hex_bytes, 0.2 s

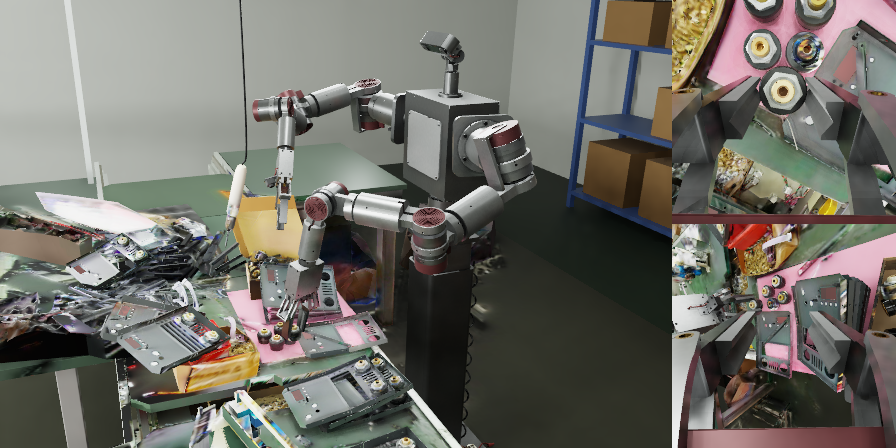R -149 626 1723, -3 80 -60, -19 58 79, 48. L -106 821 1480, -19 97 14, 68 2 74, 37. Camera 880, 0 34 94, 100 0 0

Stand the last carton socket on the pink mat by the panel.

8008008008008008006B47EE7E78127D68147EEFFF
